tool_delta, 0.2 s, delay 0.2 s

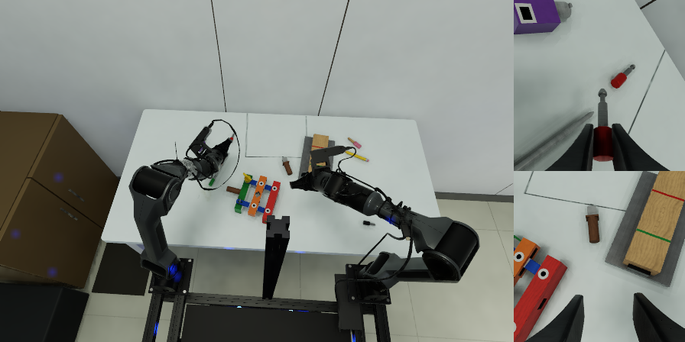R 163 824 445, -12 82 56, 98 0 20, 37. L -144 939 617, 12 69 72, 65 -60 46, 13. Camera 1016, -1 87 49, 100 1 0

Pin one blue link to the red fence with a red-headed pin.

R500500500500500500501 L461517472500476471487
